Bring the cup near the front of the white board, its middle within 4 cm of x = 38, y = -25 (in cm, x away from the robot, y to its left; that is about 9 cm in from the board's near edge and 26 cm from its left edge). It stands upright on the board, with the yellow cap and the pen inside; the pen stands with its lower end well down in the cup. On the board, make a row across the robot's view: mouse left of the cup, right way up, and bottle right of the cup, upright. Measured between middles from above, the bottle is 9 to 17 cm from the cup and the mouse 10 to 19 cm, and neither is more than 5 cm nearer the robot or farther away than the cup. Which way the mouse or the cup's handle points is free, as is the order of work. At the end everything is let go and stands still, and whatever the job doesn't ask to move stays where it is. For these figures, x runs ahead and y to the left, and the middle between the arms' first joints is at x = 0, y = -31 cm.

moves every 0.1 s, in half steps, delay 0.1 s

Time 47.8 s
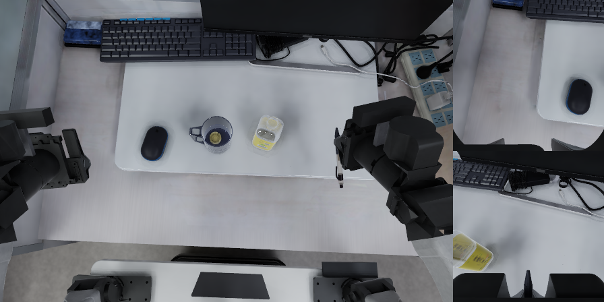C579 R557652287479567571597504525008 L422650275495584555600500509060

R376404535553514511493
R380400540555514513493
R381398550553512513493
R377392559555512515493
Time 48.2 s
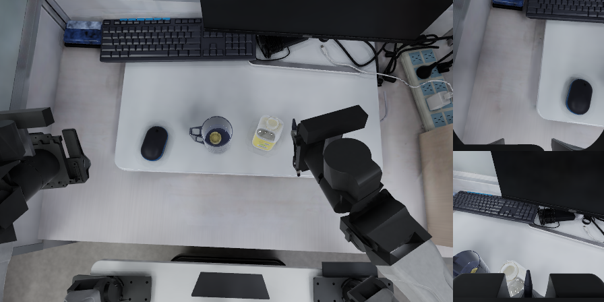C579 R533642290474548584596501529008 L422650275495584555600500509060

R373378567557510517493
R373372569559508519493
R380374571557506519493
R387380568557504517493
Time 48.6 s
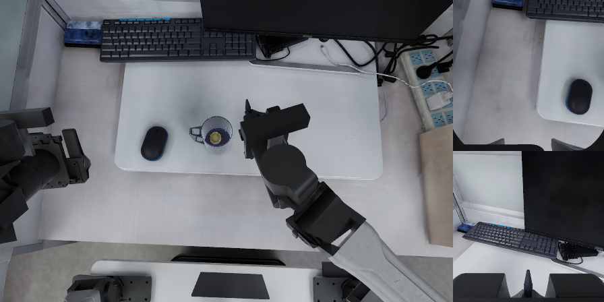C579 R508633298471526592595499531008 L422650275495584555600500509060

R413414555547504514493
R436444541539504512493
R471482522526504509493
R495504512518504507493
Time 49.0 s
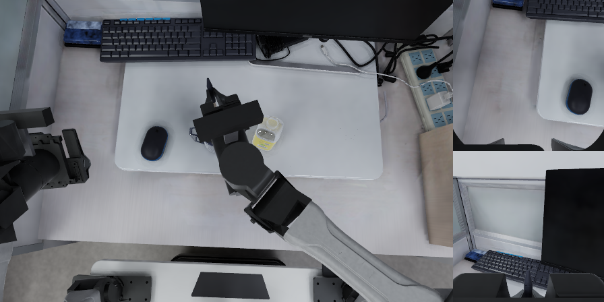C579 R491628306469505595595497532008 L422650275495584555600500509060

R508524504512504505493
R510542499508504502493
R508550500506504502493
R506554498
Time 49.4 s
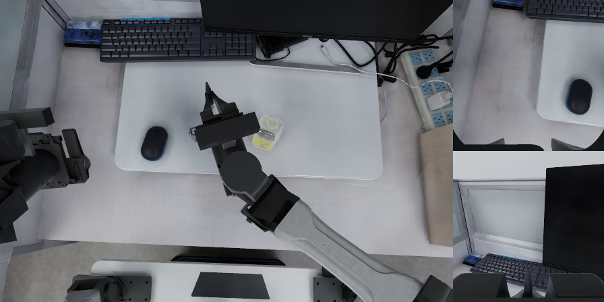C579 R492635306469501595595498531008 L422650275495584555600500509060

R504552498
R504550498
R504548498
R506550498
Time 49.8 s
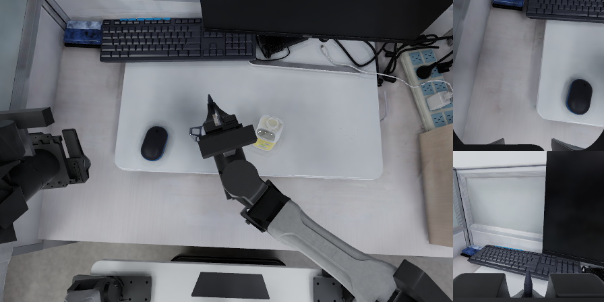C579 R492647305469501595595497531008 L422650275495584555600500509060

R506546498
R504540498
R502516500
R502496502
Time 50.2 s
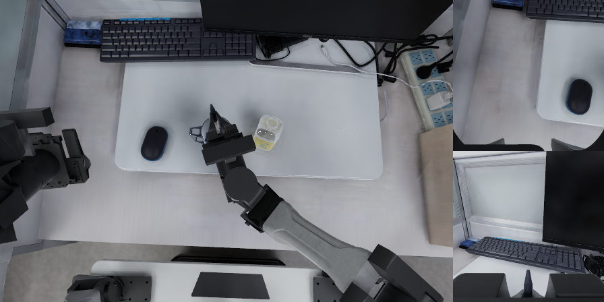C579 R493656304469501595595497531008 L422650275495584555600500509060

R502484504
R504486504
R504492504
R504494504
